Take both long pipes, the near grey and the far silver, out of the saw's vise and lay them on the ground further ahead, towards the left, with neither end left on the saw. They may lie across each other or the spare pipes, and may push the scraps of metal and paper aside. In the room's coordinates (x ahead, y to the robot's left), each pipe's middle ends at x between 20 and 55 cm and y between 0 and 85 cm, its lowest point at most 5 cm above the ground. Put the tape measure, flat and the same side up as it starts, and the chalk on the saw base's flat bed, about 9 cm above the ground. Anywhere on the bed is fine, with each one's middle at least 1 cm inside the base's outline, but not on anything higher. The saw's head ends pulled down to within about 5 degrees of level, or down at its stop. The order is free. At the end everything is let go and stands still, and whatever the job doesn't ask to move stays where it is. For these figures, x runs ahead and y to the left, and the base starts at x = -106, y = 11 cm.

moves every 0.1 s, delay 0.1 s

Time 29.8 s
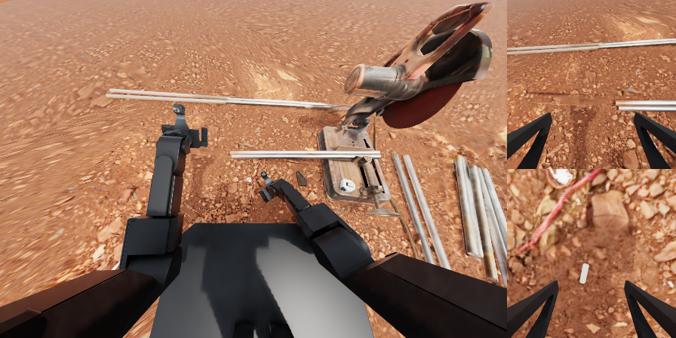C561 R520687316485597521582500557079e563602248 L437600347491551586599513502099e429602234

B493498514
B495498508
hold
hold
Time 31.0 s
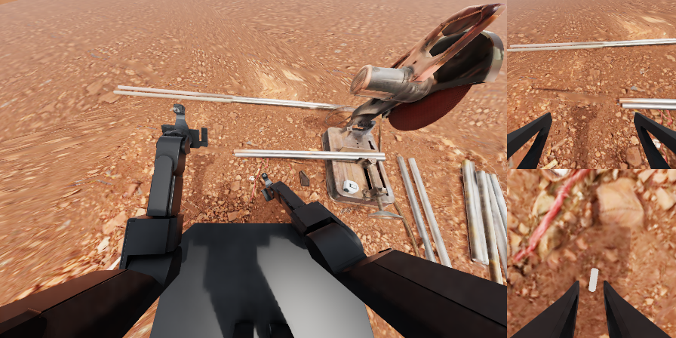C561 R521693315489597522589499547028e558601251 L437600347491551586599513502099e429602233

R500510498497505500500
R498509499498505500500
R500509500498506500500
R499509498498505500500
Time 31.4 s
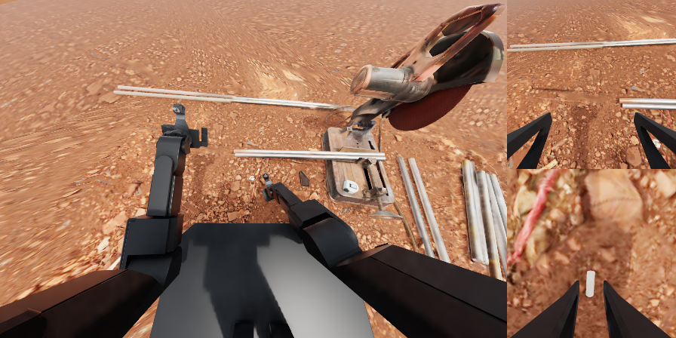C561 R522697316492597521592499540028e556600254 L437600347491551586599513502099e429602233

R500506498498503500500
R499504498e500498506
R499502499
R502501501
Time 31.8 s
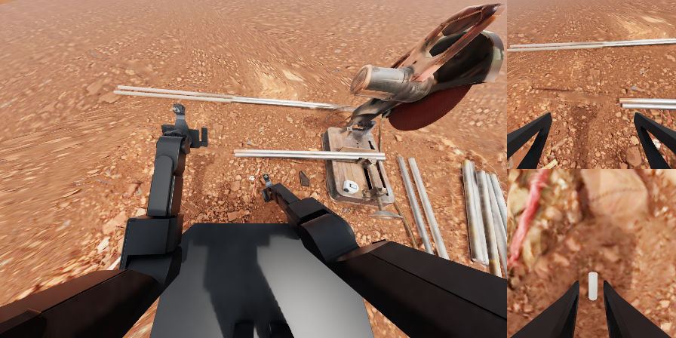C561 R521698315492598519593500536028e555599256 L437600347491551586599513502099e429602233

R503501501
R503501501
R502501501
hold
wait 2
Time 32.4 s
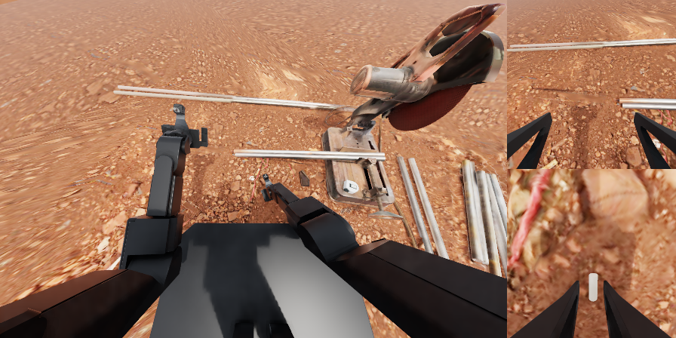C561 R521698315492598519593500537028e555599256 L437600347491551586599513502099e429602233

hold
R501501500500500500472
R500501500500500500472
R501501500500500500486
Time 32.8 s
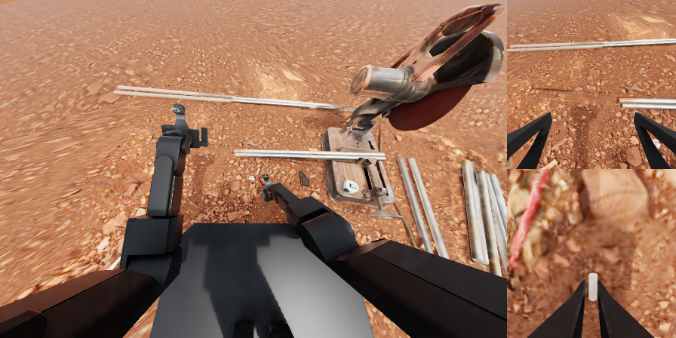C561 R521698315492598519593500537011e555599256 L437600347491551586599513502099e429602233

R500501500500500500493
R500501500500500500493
R500501500500500500493
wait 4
R500488500 L503505498498502501500
R500476500 L507510496496505502500
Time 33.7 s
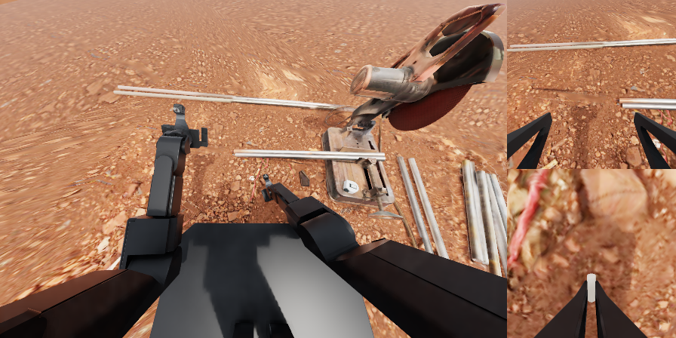C561 R522698315493598518593500537008e555599255 L438600347491551585599513502099e429602233

R498464506504500502493 L508513495495506502500
R498461505504500501493 L507514494494506503500
R498458508505500501493 L506515495494505503500
R497457508504500502493 L507516495495505503500
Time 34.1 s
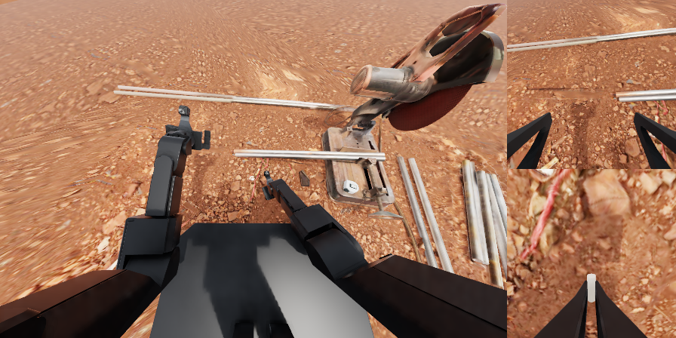C561 R522686314494598516593500536008e559603246 L441603346496556583599516494099e428601234

R504460507503501502493e516503486 L507518494494506502500
R511462506503502501493e518502488 L507519494493506502500
R523469506503503499493 L506521493492506504500
R526474506503506500493 L510523492492507504500
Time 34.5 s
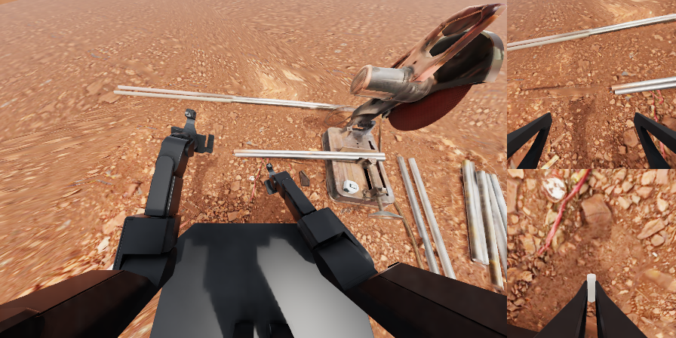C561 R525672316494598517594500535008e564603241 L444607345501561579597517485099e426600234

R531484506501508501493 L511524492492508504500
R536490507501508501493 L510525491491509504500
R540496506500509500493 L510525491490509504500
R540497506500509500493 L509525491490508504500
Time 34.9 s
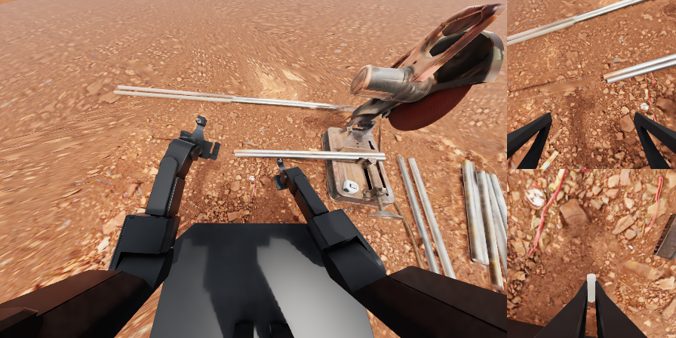C561 R536667319495598519597500526008e570603239 L450614342507569572594519472099e424600234

R538497507500509500493 L511523494491508504500
R539498507500509500493 L510521495492509504500
R539499507500508499493 L510521495492509504500
R540498508500509499493 L508522494491508505500
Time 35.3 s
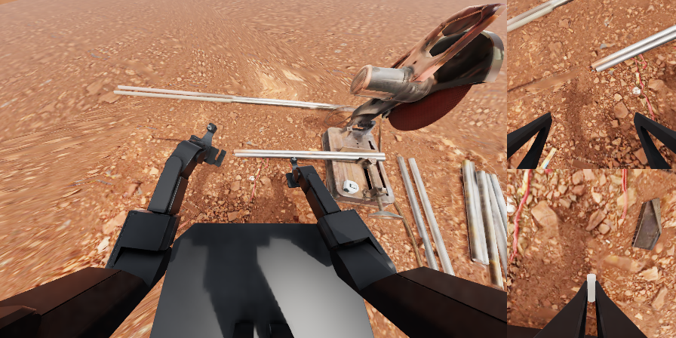C561 R550666321496598518599501514008e575602239 L456622339512577562589520458099e422599236

R540500507499509500493 L510522493491508504500
R541501506499509500493 L510521494492508504500
R542501506499509499493 L509522493492508504500
R541500506499509499493 L509522493491509504500
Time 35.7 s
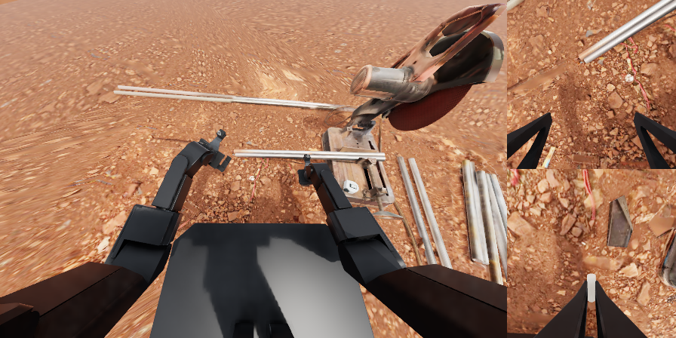C561 R564666324499598518600501503008e581601240 L461629336515584552582518446099e422598240

R540501506499509500493 L508522494491509505500
R540501507499509500493 L508521495492508505500
R542501506499509499493 L509522494491508504500
R541500506499509499493 L511523492491508503500
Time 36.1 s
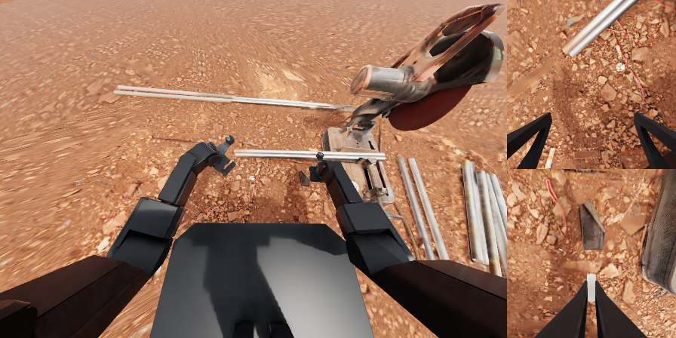C561 R580666327501599517600500491008e586598243 L466637333517591538572515433099e422596245

R541501505498509500493 L511522493491508504500
R540501505499509500493 L512522492491508504500
R541501505499509500493 L516521494492509503500
R539502504498509500493 L518521493491509502500
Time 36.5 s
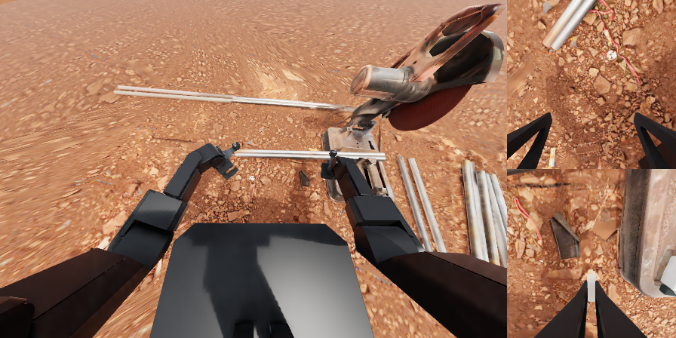C561 R595665330503599516598500479008e591594248 L469644331515595527563512423099e423595250

R540501504498510500493 L518521492491508503500
R540500505499510500493 L516521492491508503500
R541501503499509500493 L517522492491509503500
R540502502498509500493 L515523493491508503500
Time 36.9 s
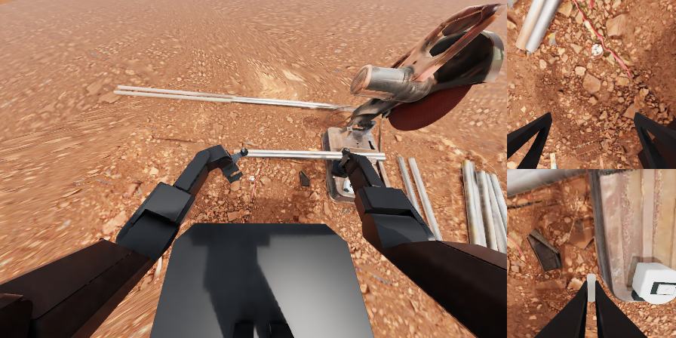C561 R607665333505599515595500470008e595590253 L474650328514598516554506416099e426594255

R540502502498510500493 L512524494493506502500
R538502503498509500493 L509525495495504502500
R524503499498506501493 L504518495497502502500
R520510496499505501493 L504516496
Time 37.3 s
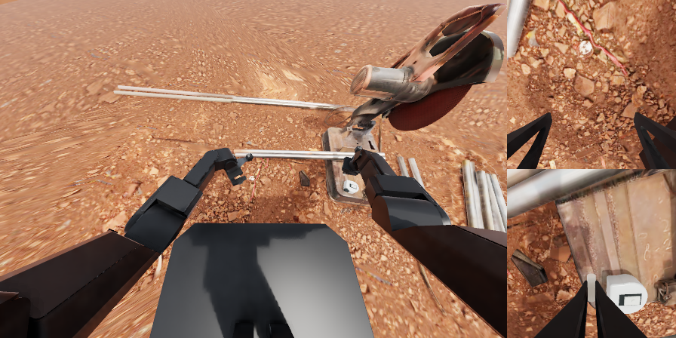C561 R621664336507599514591499460008e600583261 L477658327512599508548501412099e430592260

R517517498501504500493 L504517499
R517518493498505501493 L503518497
R511514494498503500493 L503514497
R506514489498502500493 L503509499
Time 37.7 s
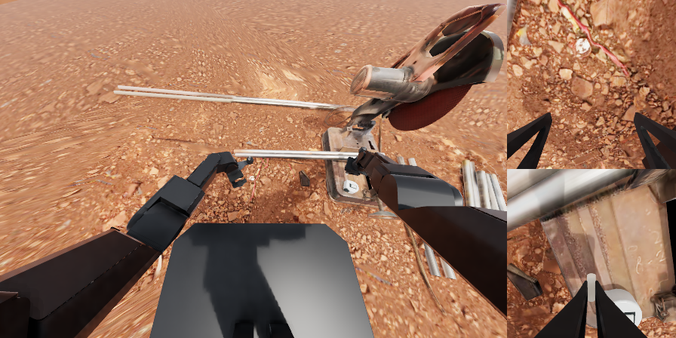C561 R627667339508598517589501455008e602575270 L478663326512599507547501412099e431592261

R502519488 L504508500
R500520488 L504509500
R501515493500499500493e501503505 L505508500
R501513496e501502505 L505507500
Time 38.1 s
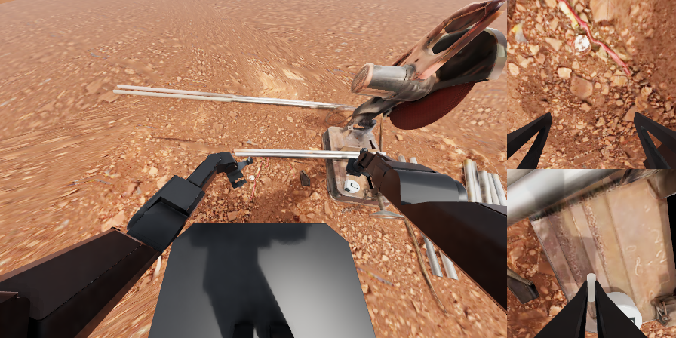C561 R627669338507598518589502454008e602573272 L477663326511599507547501412099e431592261

R506513490497498497493 L505506500
R504509499 L505507500
R503510499501500499493 L505507500
R502507499 L505505500
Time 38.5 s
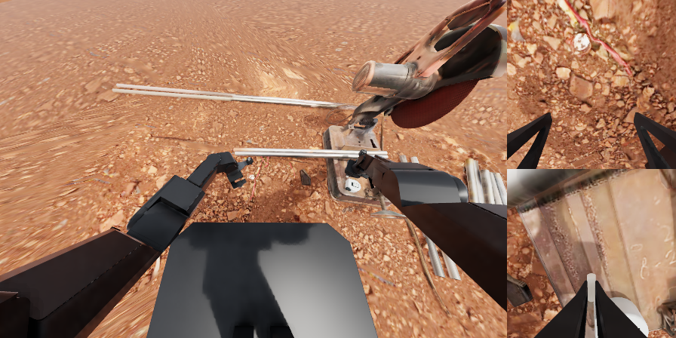C561 R628671336509598518590500456008e602572273 L477663326511599506547501412099e431592261

R502504498 L505502500
R501502500e500502499 L505500500
L505500500
R505500498 L505500500
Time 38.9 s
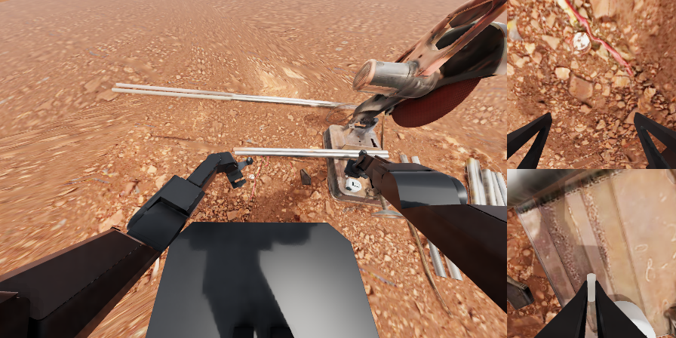C561 R627671336508598518590501455008e602572273 L477663326511599506547501412099e431592261

R504500499 L505500500
L505499500
L504500500
L502500501
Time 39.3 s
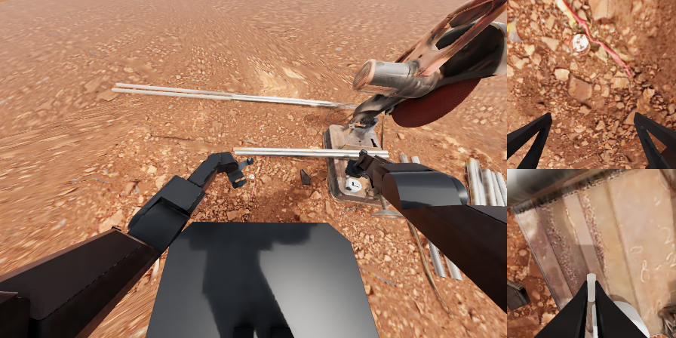C561 R628670336509598518590500456008e602572273 L478663325511599506547500412099e431592262

hold
hold
hold
hold
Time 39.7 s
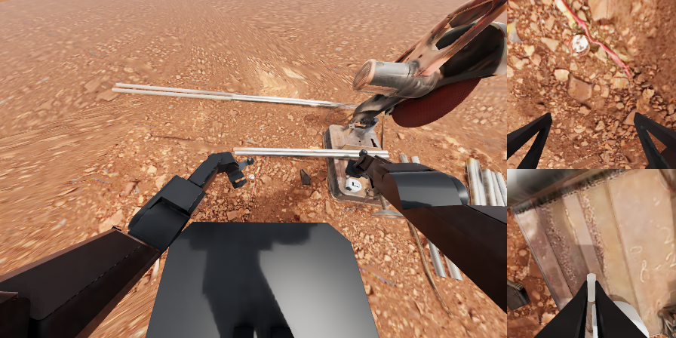C561 R628670336509598518590500456008e602572273 L478663325511599506547500412099e431592262

R500502499
R500502499500500500540
R500502498499501501540
R499500501500500500534
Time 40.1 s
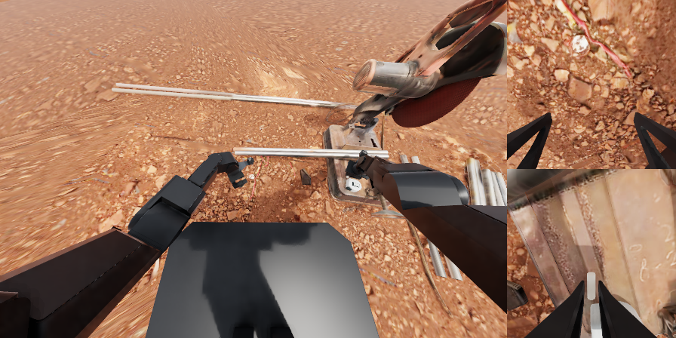C561 R629671336509598518590500456027e603572273 L478663326511599506547500412099e431592262

R500499502500500500513e500504497
hold
R494500505503503503500
R499501500
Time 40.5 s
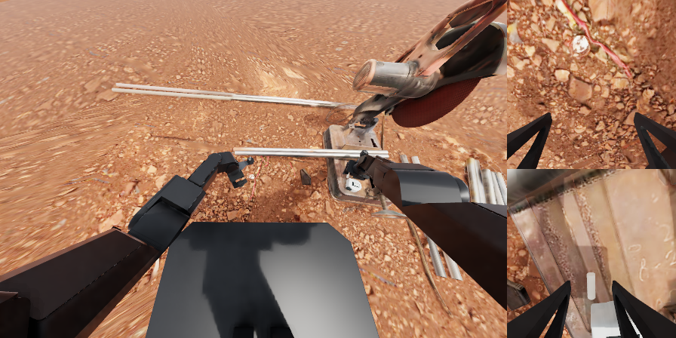C561 R629670336509598518589500455049e603572273 L478663326511599506547500412099e431592262

R498502501e500500500
R499489499e506517474
R506475495497496496500
R496456504507497500500
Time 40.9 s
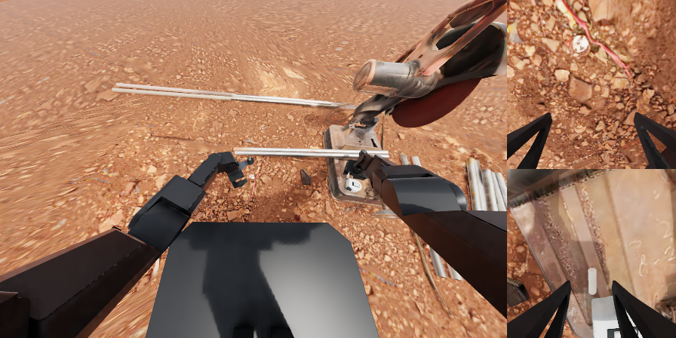C561 R628669334509599514589498455049e603575268 L478663326511599506547500412099e431592262

R492442508510493499500
R480445510514488499500
R471455507516485499500
R467467500515484499500
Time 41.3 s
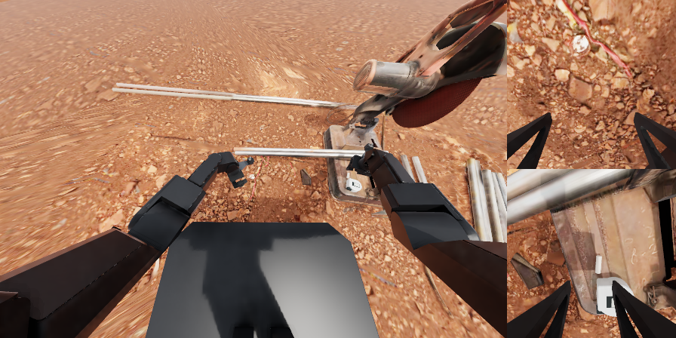C561 R624655335507597524593502464049e608583251 L478663326511599506547500412099e431592262

R467473497514484500500
R470473498514485500500
R474473496513486499500
R472475495512486500500
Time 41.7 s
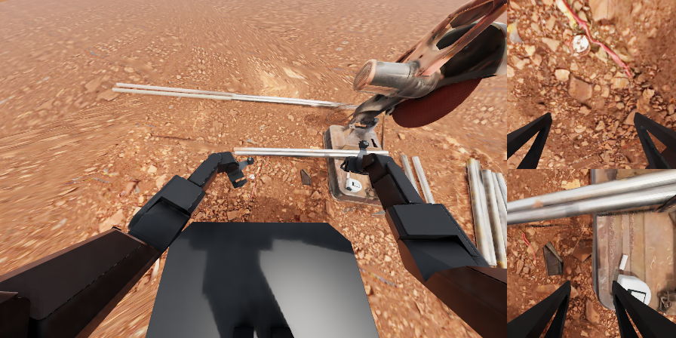C561 R611646334499591542599507486049e609587237 L478663326511599506547500412099e431592262

R471476495512486500500e501504475
R472476495512486499500e501503477
R471477494512487500500
R469477493512486500500
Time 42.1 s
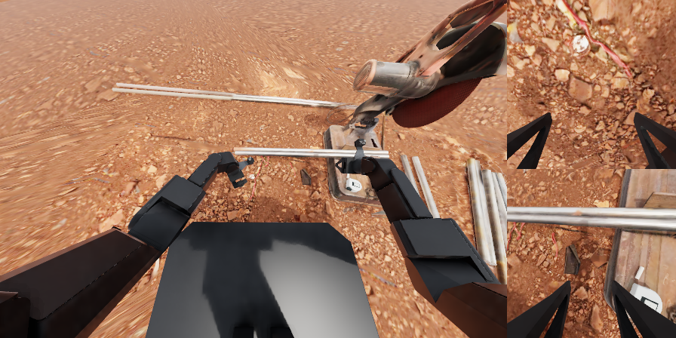C561 R599638333489582556599509507049e611587229 L478663326511599506547500412099e431592262

R471477492511486499500
R472477492511486499500
R470478493511486499500
R469481491511486499500
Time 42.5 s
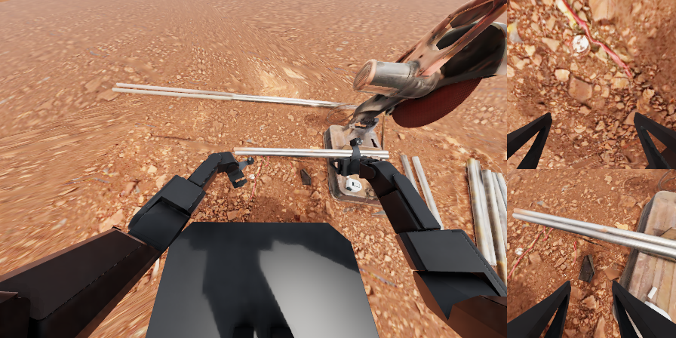C561 R588630331477572566596506527049e612587223 L478663326511599506547500412099e431592262

R468480491511485499500
R482488492506491499500
R494495495502497499500
R499499496
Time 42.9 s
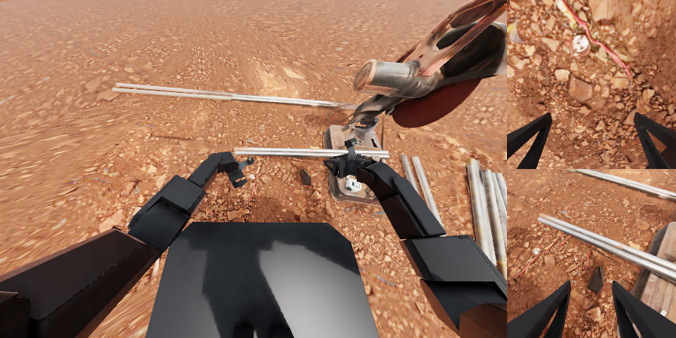C561 R579624329467563570591502542049e613586221 L478663326511599506547500412099e431592262

R499499496
R499499497
R499499497
R499500497
R500501498
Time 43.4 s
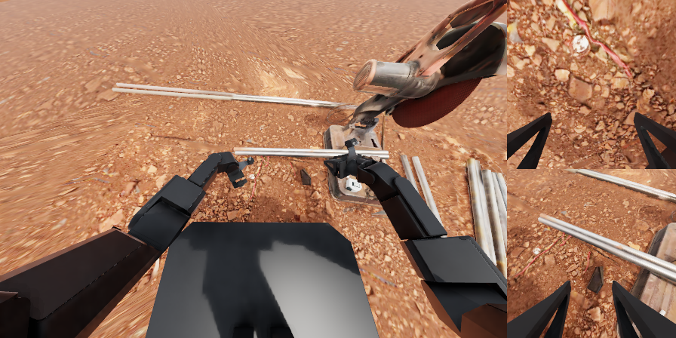C561 R579623329467563570591501542049e614586220 L478663326511599506547500412099e431592262

hold
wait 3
B503500495
B507501489
B511501484
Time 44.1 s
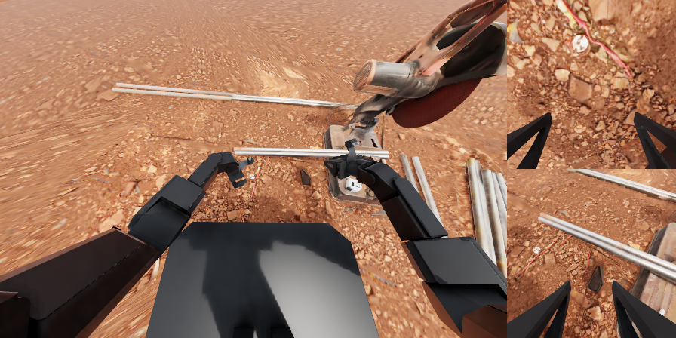C561 R579624329467564570591501542049e614585220 L478663326511599506547500412099e431592262

B514501481
B516501480
B516502480
B516502479
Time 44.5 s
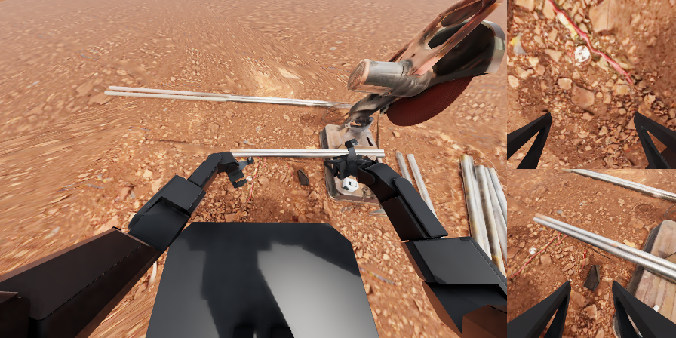C561 R579624329467564570591501542049e614585220 L478663326511599506547500412099e431592262

B516502480
B516502480
B516502480
B516502480
